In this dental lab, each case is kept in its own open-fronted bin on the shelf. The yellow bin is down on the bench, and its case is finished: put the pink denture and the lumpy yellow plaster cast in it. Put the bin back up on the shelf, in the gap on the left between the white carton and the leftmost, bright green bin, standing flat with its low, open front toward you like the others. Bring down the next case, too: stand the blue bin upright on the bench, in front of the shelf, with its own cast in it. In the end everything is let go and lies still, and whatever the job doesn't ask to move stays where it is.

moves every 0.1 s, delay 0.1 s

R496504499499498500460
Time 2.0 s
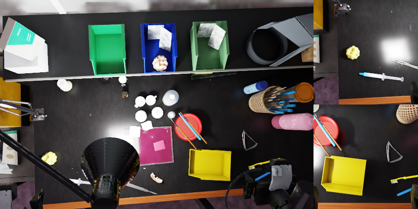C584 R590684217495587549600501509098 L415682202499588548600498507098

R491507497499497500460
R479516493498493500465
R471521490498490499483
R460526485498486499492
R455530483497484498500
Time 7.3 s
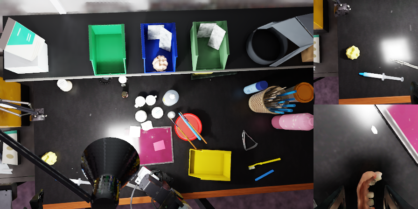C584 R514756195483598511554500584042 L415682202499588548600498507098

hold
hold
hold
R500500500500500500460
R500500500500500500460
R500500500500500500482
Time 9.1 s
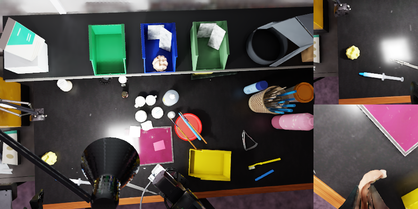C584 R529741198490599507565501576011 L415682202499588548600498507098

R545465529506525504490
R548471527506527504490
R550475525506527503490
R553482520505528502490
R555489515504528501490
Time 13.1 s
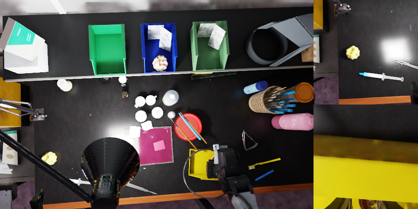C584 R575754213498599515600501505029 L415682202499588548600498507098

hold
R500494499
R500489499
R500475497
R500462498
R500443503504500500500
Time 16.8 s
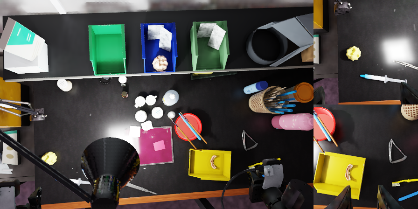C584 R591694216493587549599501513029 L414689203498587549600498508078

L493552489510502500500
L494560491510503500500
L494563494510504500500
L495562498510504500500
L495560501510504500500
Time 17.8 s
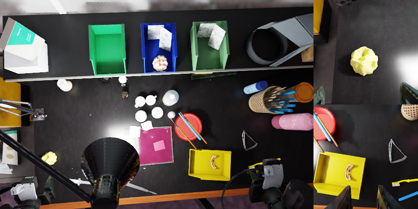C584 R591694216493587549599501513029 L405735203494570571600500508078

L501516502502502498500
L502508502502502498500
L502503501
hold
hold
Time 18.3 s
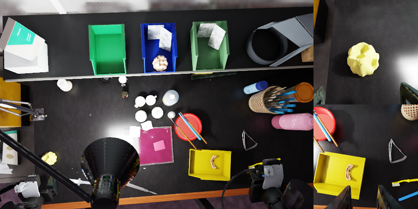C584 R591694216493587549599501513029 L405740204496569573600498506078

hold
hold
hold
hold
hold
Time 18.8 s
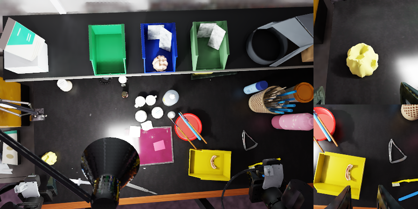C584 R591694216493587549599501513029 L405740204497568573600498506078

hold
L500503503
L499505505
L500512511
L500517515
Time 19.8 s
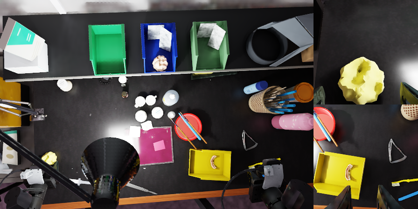C584 R591694216493587549599501513029 L404751214499568574600498503078

L497506512499497500500
L496498511
L496494510501498502500
L496492510502498502500
L496492510502498502500
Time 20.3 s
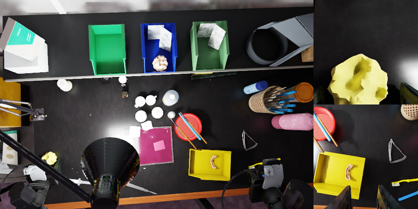C584 R591694216493587549599501513029 L405755215499570572600497504078

L496492510502498502500
L496493509
L496493508
L496495506
L498497503
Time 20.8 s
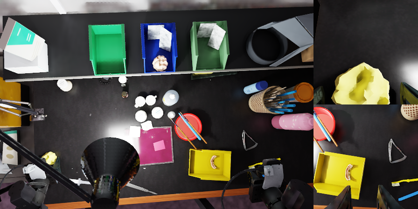C584 R591694216493587549599501513029 L404753217497569573600498505078

L499499501
hold
hold
L501499501500500500460
L500500501500500500460
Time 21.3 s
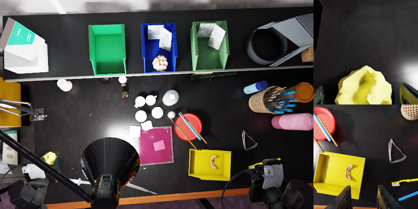C584 R591694216493587549599501513029 L403753217496568573600499506067

L500500500500500500460
L500499500500500500460
L500500500500500500460
L500499500500500500460
L501493499
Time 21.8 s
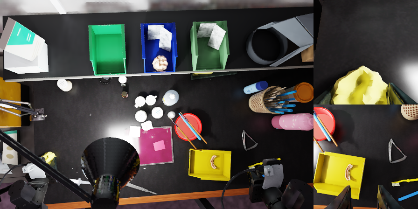C584 R591694216493587549599501513029 L404753217496568573600499506054

L502487499
L507474498501501500490
L511462498503502501490
L523458499505505502490
L534461499505507502490
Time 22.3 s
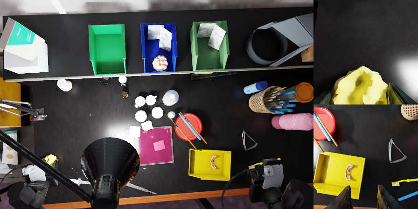C584 R591694216493587549599501513029 L407748215499571570600497504054

L551474494504511501490
L559483491503512501490
L564492487502513500490
L564504481499512499490
L562510479497511500490
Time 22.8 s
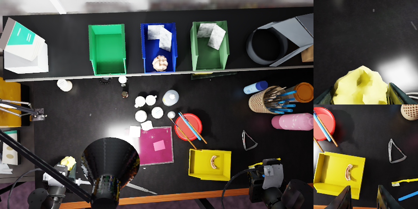C584 R591694216493587549599501513029 L432736214514566574598500482054

L561510480497511500490
L559509481497511500490
L558508483497510501490
L558508487498510501490
L559503492499511501490
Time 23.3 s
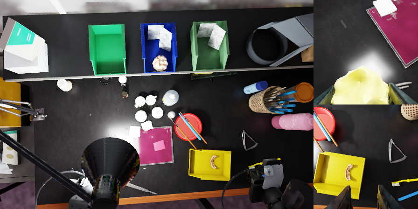C584 R591694216493587549599501513029 L465740205533569564589498455054

L560495498502511500490
L562491501503512499490
L563493502502513499490
L563495501501515500490
L565494503501516500490
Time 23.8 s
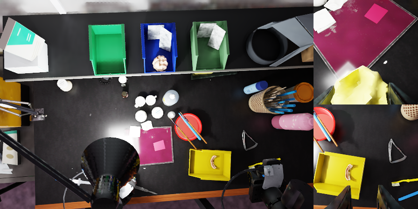C584 R591694216493587549599501513029 L490739203545569556579498438054

L566494503502518499490
L567493505502521499490
L567494504502523499490
L568495506501525500490
L567496505501527500490
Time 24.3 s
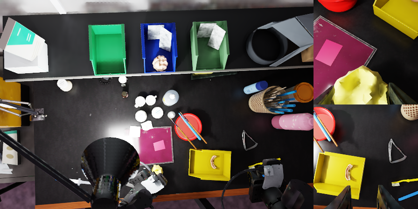C584 R591694216493587549599501513029 L521738207559569543560498420054

L562497506501527500490
L557497505501527500490
L550497504501524500490
L545497502501523499490
L537497500501520499490
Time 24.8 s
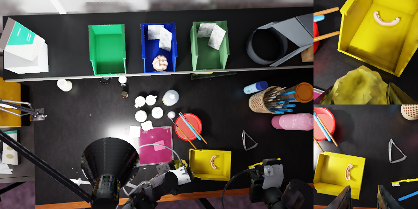C584 R591694216493587549599501513029 L541737212567569526538498407054

L531498499500517499490
L522498497500514499490
L517499496500511499490
L510500495500508499490
L506501495500506499490
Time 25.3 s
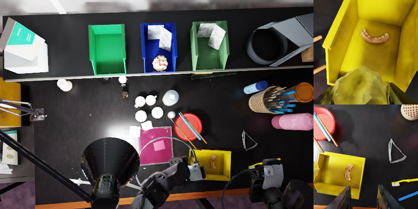C584 R591694216493587549599501513029 L551736213571569516523498403054

L503502495500504500490
L503502495500504500490
L503502495500503500490
L503502496499503500490
L502502496
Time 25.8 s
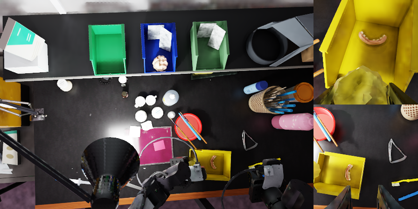C584 R591694216493587549599501513029 L552737213571568515521499402054

L501501498
hold
hold
hold
hold
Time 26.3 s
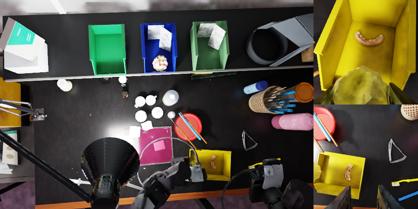C584 R591694216493587549599501513029 L552737212572568513519498402054

hold
L504501501500502500490
L508501501500504500490
L517504502500509500490
L523507502501513500490
L522516501501514499490
L517524499501514499490
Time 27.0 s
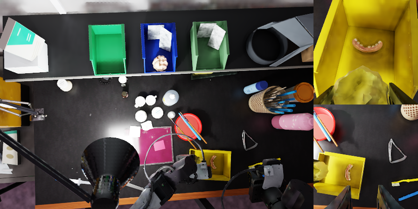C584 R591694216493587549599501513029 L558739214572569506511497401054

L509527497500511499490
L504526497500509499490
L502517499501506499490
L501510501501504498490
L501504503
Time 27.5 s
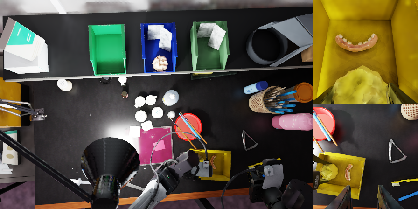C584 R591694216493587549599501513029 L561750212572570497499497400054

L500501503
L499500503
L499500503
L499500503
L499500503
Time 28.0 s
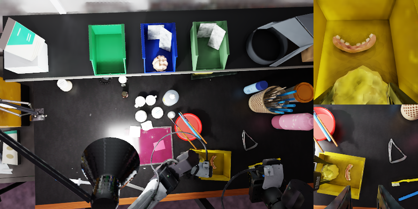C584 R591694216493587549599501513029 L562750212573569496497497400054

L499501501
L498502501
L498502501
L498503501
L498503501
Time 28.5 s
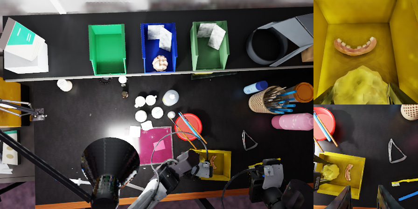C584 R591694216493587549599501513029 L562749212573568496496498400054

L498503501
L498502500
L498503500
L498503499
L499503499
L499503499
L499502499
L499502499
L499502499
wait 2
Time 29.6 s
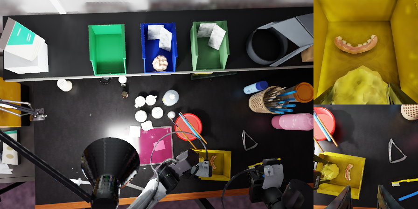C584 R591694216493587549599501513029 L562750212573568496497498400054

hold
hold
L500500500500500500514
L500500500500500500507
L500499500500500500505
hold
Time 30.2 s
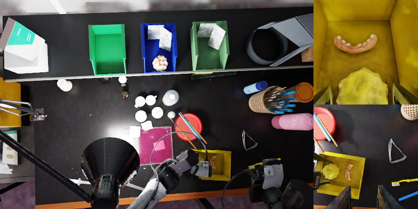C584 R591694216493587549599501513029 L562750212573568496497497400062

hold
hold
L496496500500499499500
L492492501500499498500
L481481501500498495500
L472466502500497491500
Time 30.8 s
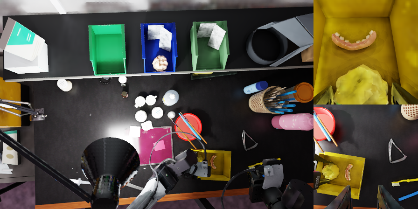C584 R591694216493587549599501513029 L561751212574567495496497400061

L466460498500497487500
L467456495500497484500
L475462481500500481500
L483469470499503478500
L488479467497505480500
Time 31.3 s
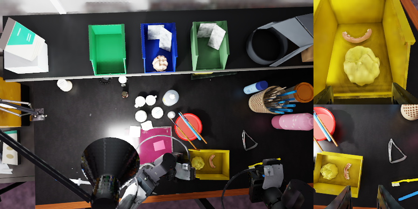C584 R591694216493587549599501513029 L549743211586551500499501400061

L489488469494505484500
L493488477495504489500
L496484484496502491500
L499482491498501494500
L500483495498500496500
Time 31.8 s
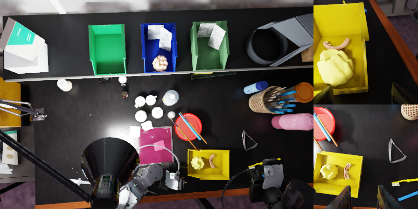C584 R591694216493587549599501513029 L545744201593535494494499400061

L501482497
L501482498
L501482498
L502482499
L502483499502500497500
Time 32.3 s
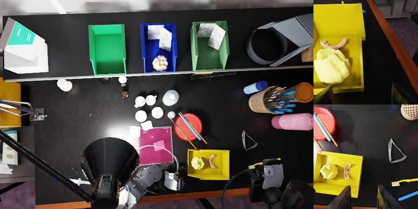C584 R591694216493587549599501513029 L545743200594534493494496400061

L501488500
L500495500
hold
hold
hold
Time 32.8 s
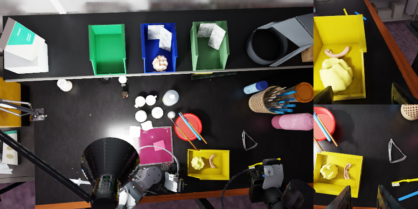C584 R591694216493587549599501513029 L545739201595532494494498400061

L505502499500500501464
L510504499500499501464
L522508499500497500483
L534512500500496500500
L539516503499496501500
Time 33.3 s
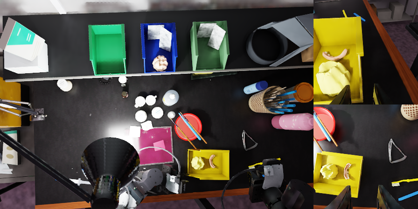C584 R591694216493587549599501513029 L548738199595531494494499400025

L536524506498496503500
L527522508499495503500
L521520508499496503500
L513517506499497503500
L509516506499497503500
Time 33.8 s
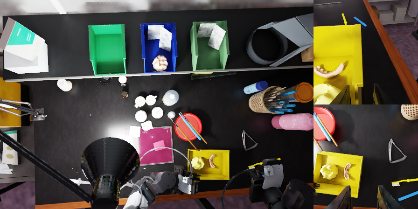C584 R591694216493587549599501513029 L558740199595530496496499400025

L506516505499498503500
L506516504499498503500
L506516504499498503500
L506516504499498503500
L504514502499499503500
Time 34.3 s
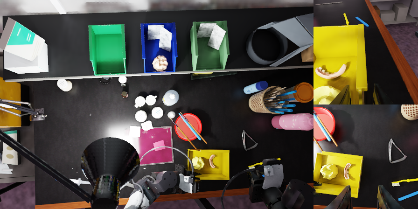C584 R591694216493587549599501513029 L559742200595531497497499400025

L502509501
L502502501
hold
hold
hold
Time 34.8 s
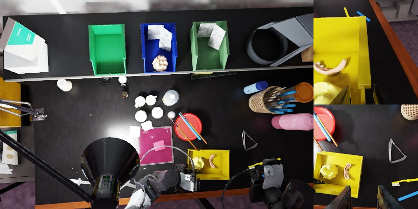C584 R591694216493587549599501513029 L560744200594533498498498400025

hold
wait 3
L500500500500500500475
L500500500500500500475
L500500500500500500493
hold
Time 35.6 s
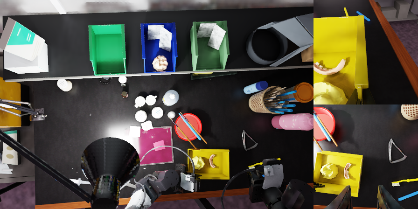C584 R591694216493587549599501513029 L560744200594533498498499400003

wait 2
L500495497
L500490494
L497477487
L495464480499499499498
L484458475499497499498
